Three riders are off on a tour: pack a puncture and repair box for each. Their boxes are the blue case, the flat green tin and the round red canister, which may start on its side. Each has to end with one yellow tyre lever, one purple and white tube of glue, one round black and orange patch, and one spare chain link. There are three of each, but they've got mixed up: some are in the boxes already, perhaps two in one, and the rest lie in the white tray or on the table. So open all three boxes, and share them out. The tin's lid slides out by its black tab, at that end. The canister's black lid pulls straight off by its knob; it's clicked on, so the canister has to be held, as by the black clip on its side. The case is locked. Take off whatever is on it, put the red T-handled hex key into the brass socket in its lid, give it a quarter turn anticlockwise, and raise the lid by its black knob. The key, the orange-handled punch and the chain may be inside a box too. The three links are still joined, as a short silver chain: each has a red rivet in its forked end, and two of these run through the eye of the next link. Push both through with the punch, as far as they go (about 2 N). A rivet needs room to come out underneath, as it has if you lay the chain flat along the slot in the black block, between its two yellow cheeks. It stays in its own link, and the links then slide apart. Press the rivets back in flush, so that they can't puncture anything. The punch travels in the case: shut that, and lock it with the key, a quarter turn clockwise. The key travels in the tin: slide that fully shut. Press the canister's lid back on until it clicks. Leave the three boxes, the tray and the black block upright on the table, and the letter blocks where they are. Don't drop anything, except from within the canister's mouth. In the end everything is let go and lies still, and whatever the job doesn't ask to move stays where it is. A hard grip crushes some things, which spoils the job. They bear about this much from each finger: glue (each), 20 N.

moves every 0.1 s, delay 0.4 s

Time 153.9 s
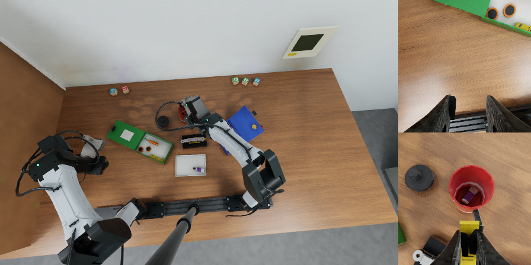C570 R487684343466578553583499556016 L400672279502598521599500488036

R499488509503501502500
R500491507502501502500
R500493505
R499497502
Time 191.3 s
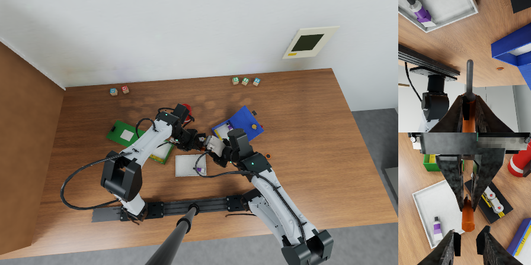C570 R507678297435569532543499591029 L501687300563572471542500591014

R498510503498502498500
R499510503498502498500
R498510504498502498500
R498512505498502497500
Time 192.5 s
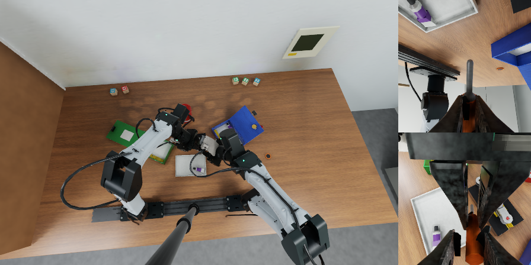C570 R502684298434570529541501591029 L501687300563572471542500591014

R503502503500502498491
R502501502500501499484
R501500501500501500486
R500499500500500500489
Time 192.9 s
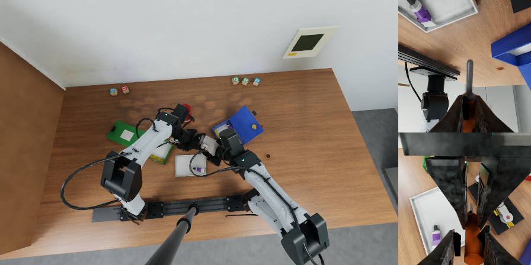C570 R502684298435570529542501591027 L501687300563572471542500591014

R500499500500500500494
R500499500500500500494
R500499500500500500494
hold
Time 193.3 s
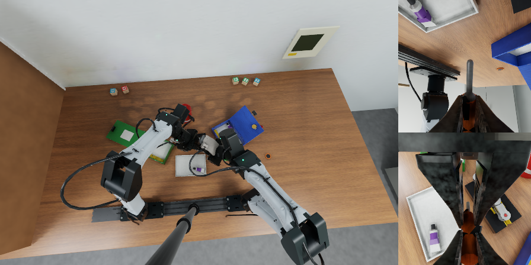C570 R503685298436571530543500590014 L501687300563572471542500591014

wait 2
L499500500501500500523
L500500500501500500523
L499500500500500501514
hold
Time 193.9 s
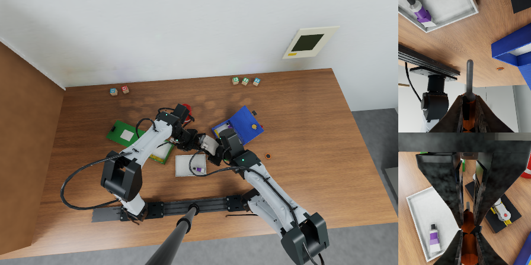C570 R503685298436571530543500590014 L501687300563572471542500591014

hold
hold
R499498501 L491489505
L481479509
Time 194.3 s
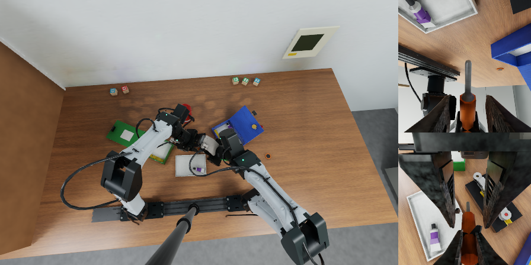C570 R503685298436571529543501590014 L501688300563572471542500591035

L473472515503500498500
L467471521506500497500
L469475517507501497500
L467479513510503496500
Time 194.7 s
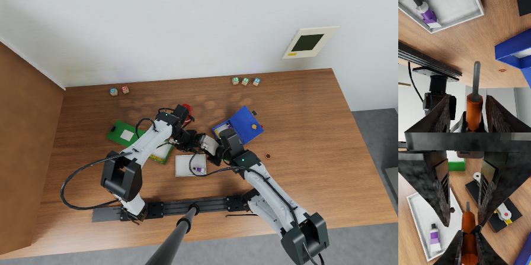C570 R503685298436571529543501590014 L500687298562572468542504591035

L463484509513505497500
L462485507514506497500
L473487506520509498500
L485492504525512498500
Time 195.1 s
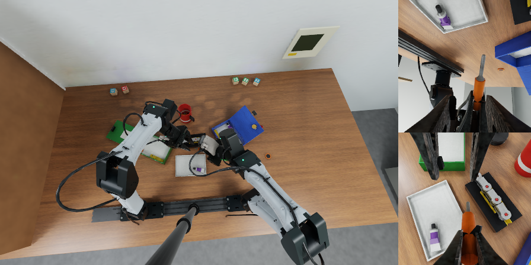C570 R503685298437571530543501590014 L488681301562572467541507591035

L491496503527514500500
L493499501526514501500
L494500501525515503495
L495500500525516503495
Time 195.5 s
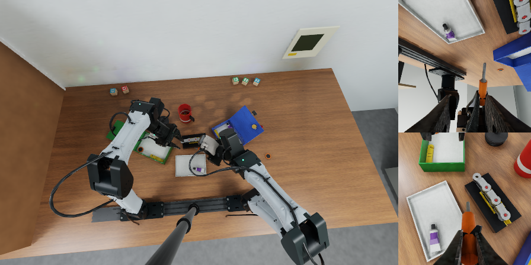C570 R503685299436571530543500590014 L479679303561575474546494589035

L495500500525516504500
L494500500525516505500
L494500501524516506500
L494500502524516506500
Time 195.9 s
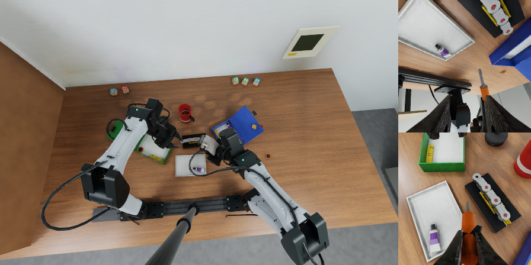C570 R503685299436571530543500590014 L477681304557581485557474578031

L494501502524517507495
L494501501524517507495
L494500502524517508500
L493500503524517509500
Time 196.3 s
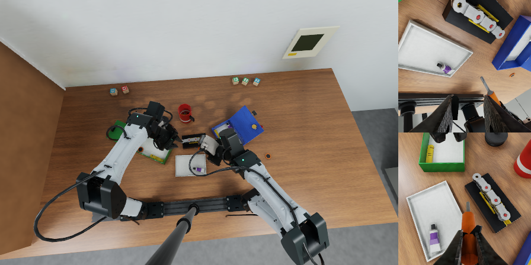C570 R503685299436571530543500590014 L477683304551586497570461560031

L493500503524517510500
L493500503523517510500
L492500503523517511495
L492500504523517511495
